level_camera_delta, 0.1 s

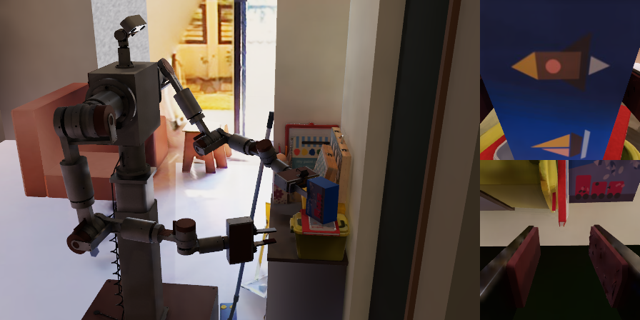R 110 805 1448, 96 0 27, -1 -100 0, 34. L 276 706 1597, 50 9 -86, -86 0 -51, 83. Camera 945, 0 34 94, 100 0 0

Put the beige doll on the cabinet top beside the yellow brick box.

R500500500500500500501 L500500501500500500501
